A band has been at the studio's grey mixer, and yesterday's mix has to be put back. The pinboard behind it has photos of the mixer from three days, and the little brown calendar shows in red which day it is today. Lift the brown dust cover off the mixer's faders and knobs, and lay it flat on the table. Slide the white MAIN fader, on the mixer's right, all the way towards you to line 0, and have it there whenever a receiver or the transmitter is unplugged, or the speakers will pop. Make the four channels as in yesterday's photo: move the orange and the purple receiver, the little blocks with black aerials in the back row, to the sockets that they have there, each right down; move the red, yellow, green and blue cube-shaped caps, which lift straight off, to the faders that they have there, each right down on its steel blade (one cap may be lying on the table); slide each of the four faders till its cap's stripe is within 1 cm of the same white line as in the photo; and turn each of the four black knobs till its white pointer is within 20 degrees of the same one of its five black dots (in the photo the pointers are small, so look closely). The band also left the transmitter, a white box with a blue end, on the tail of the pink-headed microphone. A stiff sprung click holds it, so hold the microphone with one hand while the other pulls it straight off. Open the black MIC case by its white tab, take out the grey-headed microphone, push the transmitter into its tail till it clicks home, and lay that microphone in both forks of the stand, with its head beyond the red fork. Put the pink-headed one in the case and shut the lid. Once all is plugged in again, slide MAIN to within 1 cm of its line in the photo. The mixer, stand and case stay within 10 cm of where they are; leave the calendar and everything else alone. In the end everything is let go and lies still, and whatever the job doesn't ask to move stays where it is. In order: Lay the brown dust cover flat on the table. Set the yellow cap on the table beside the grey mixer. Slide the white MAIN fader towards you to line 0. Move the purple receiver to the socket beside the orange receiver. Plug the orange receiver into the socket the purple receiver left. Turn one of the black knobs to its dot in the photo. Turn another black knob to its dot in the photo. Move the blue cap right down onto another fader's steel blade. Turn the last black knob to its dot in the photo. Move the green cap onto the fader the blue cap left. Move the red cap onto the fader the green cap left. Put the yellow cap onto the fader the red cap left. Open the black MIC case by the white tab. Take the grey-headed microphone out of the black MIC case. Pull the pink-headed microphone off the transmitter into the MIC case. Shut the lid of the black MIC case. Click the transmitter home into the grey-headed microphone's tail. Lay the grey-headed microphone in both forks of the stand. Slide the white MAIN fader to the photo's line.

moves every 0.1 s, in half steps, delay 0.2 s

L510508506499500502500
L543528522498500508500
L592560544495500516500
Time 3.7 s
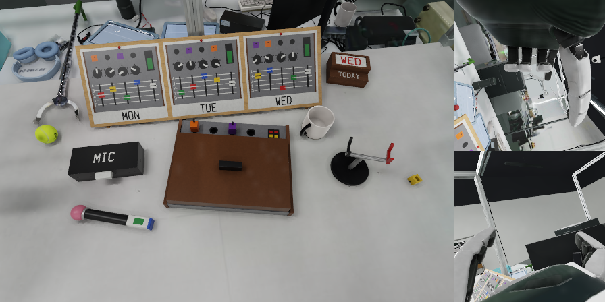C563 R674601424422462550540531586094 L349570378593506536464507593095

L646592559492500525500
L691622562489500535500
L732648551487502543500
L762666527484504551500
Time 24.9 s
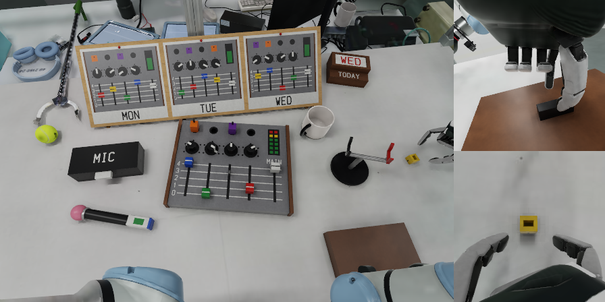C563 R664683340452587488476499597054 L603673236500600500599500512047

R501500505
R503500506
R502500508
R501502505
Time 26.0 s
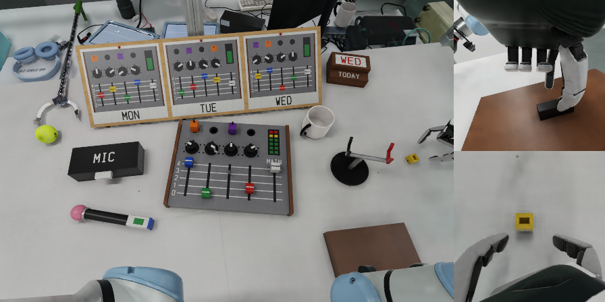C563 R664683342451586489477500597053 L603673236500600500599500512047

R488526497
R489528496
R490530494
R493520496
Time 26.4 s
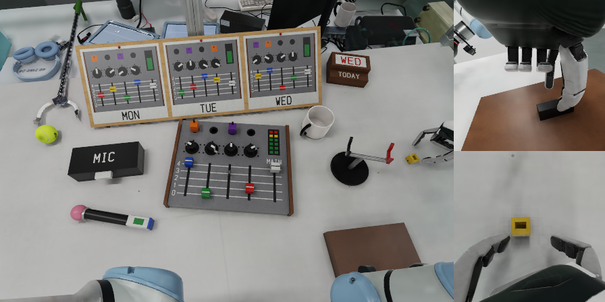C563 R661687342451586489478500598049 L603673236500600500599500512047

R495516497
R497514498
R494516499
R496512500
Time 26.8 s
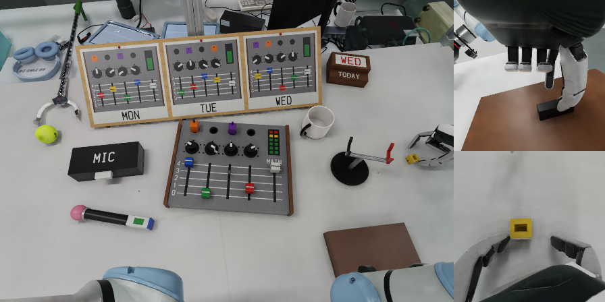C563 R660691341451586489478500598049 L603673236500600500599500512047

R498506499
hold
R500500500
R500500500
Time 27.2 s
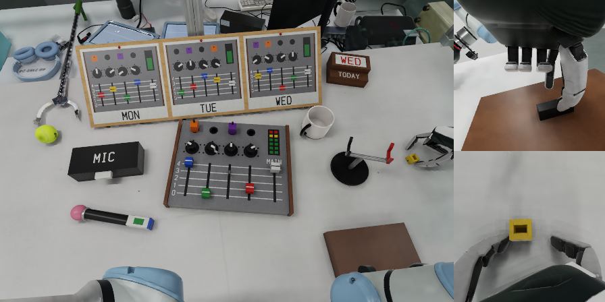C563 R659692341451586489479500598049 L603673236500600500599500512047

hold
hold
hold
hold
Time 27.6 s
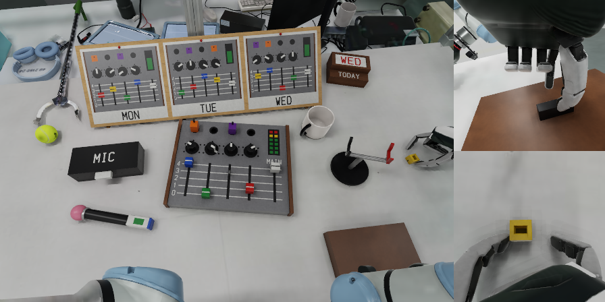C563 R659692341451586489478500598049 L603673236500600500599500512047

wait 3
R496498495
R493498492
R490498490
R492498491
R492498491
R495498493
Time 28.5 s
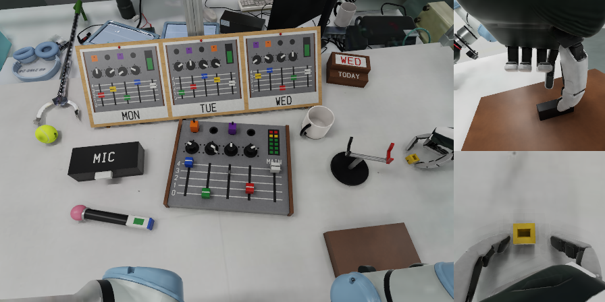C563 R658692340451586489478500598049 L603673236500600500599500512047

R496500495
hold
R498500499500500500491
R500500500500502500491
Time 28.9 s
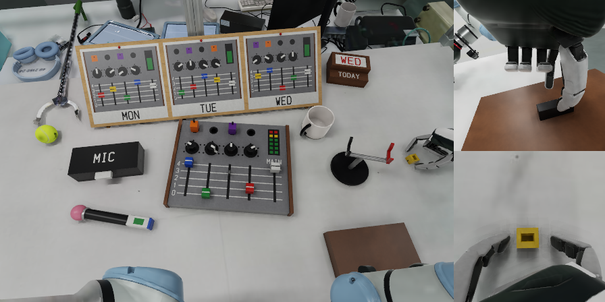C563 R658691338451586489478500598049 L603673236500600500599500512047

R500500500500500500483
R500500500500500500483
R500500500500500500483
R499500502500500500485
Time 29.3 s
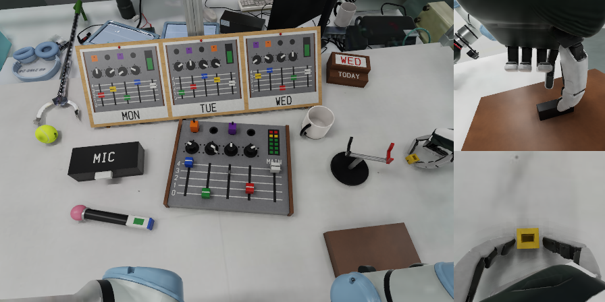C563 R658691338451586490479500598029 L603673236500600500599500512047

R499500502500500500486
R500500500500500500491
R500500500500500500491
R500490500500500500491
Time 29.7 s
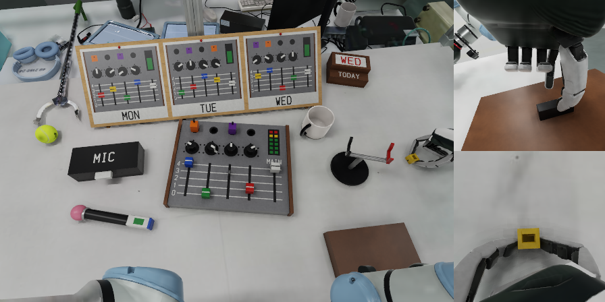C563 R657691338451586489479500598024 L603673236500600500599500512047

R500478500
R499468502
R500466500
R501478498
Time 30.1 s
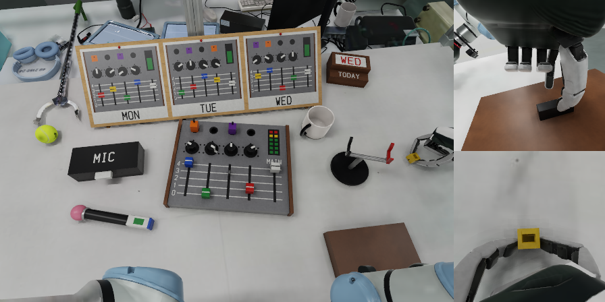C563 R657689339451586489478500598024 L603673236500600500599500512047

R503478499
R503476499
R502466501
R500478500
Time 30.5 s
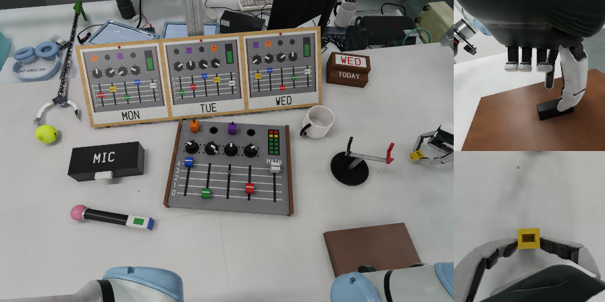C563 R657685339451586489478500598024 L603673236500600500599500512047

R500490500
hold
hold
hold
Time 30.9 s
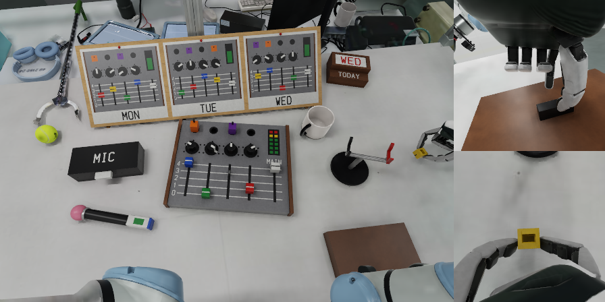C563 R657681339451586489479500598024 L603673236500600500599500512047

hold
L488500516499494502500
L460498558495476509500
L424494606490454517500
L401490639490438522500
L404484634492438518500
L431482599497454510500
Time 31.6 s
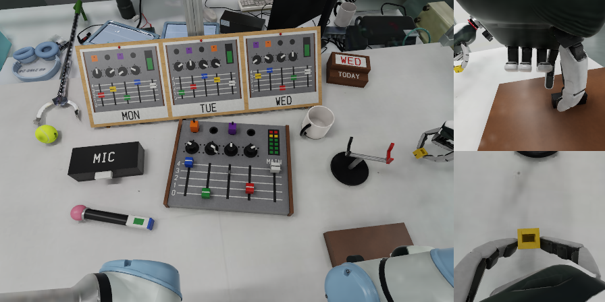C563 R657681339451586489479500598024 L595672247493600495595508529047

L465490549498478503500
L488500514
L496504502
L497504501
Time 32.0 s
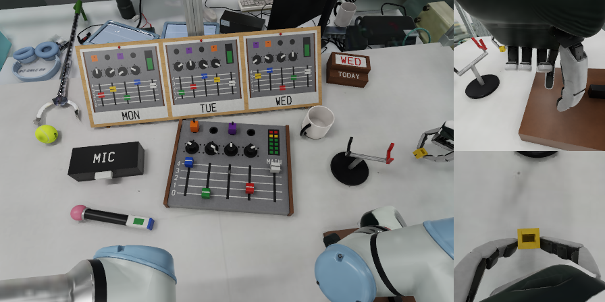C563 R657681339451586489479500598024 L584669262489599490585514551047

L496504502
L499502502
hold
hold
hold
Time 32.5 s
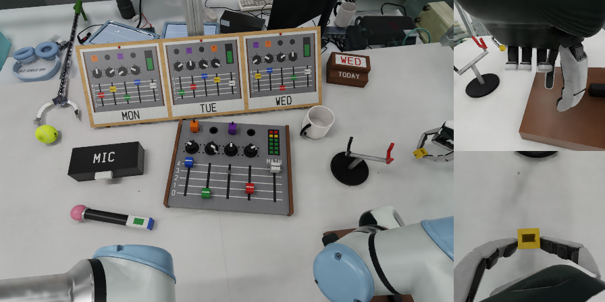C563 R657681339451586489479500598024 L583670263489599490585515551047

L492502514500494500500
L465514552498476503500
L424526606499452506500
L384536657500428507500
L357530690506414506500
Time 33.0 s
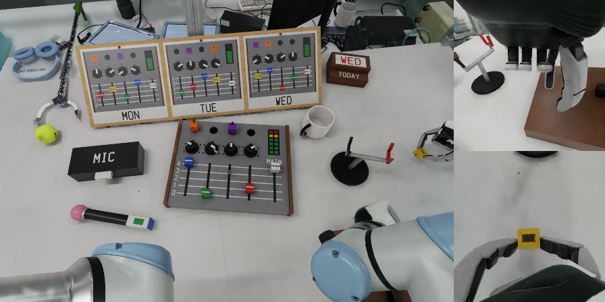C563 R657681339451586489479500598024 L580671268489599489580515558047

L345516706513410501500
L341500706520414498500
L349486685523424492500
L373478651523440492500
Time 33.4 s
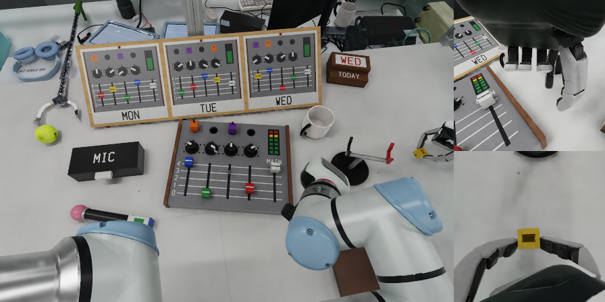C563 R657681339451586489479500598024 L556674301493599489540513591047

L416482597516462496500
L460492544508484498500
L487500511
hold
